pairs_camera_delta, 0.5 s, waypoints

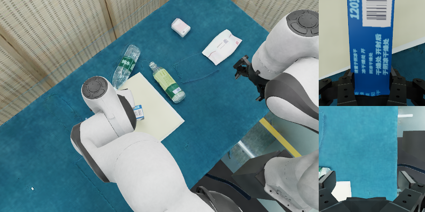R 277 -59 791, 0 30 95, 62 75 -24, 85. L -167 49 968, 0 30 96, 27 92 -28, 41. Camera 1040, 0 -30 -95

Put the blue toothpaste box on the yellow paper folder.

L: position x=+32 y=-89 z=+77 rotation rx=-0.3 ry=-7.8 rz=-24.3 grip=-40
